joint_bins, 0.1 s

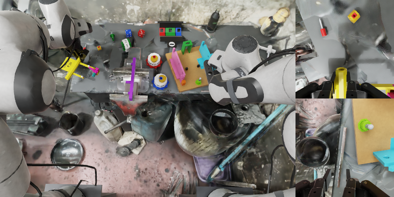R joints 7 10 -10 -143 -22 157 -81, 498 -342 87, 11 -17 -98, 99 15 9, 32. L joints -7 34 10 -106 -9 138 29, 643 330 66, -1 -1 -100, -38 -92 1, 21. Camera 72 -2 922, 39 0 -92, 2 -100 1

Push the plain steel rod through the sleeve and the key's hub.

123 131 131 131 136 125 122 91 128 128 128 128 128 128 128 0
